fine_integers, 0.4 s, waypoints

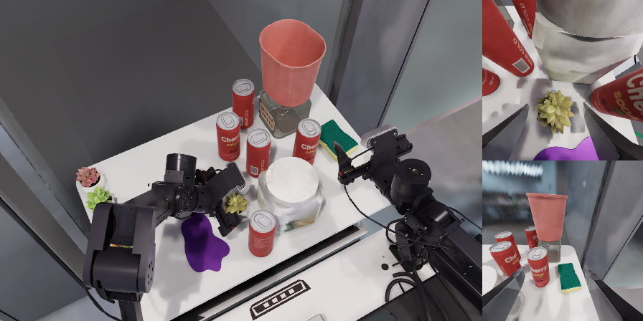R 244 -304 186, 99 -7 -14, -6 -100 6, 87. L 292 -23 55, -4 -69 -72, -100 5 2, 87. Camera -153 191 1035, 47 -25 -85, -47 -88 0
24404,-30406,18577,23057,-76,20085,8724,29194,-2336,5526,17282,-17963,6785,8716

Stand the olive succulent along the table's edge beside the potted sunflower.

24405,-30405,18576,23056,-78,20087,8722,29307,-2853,2128,17231,-17964,6920,8780
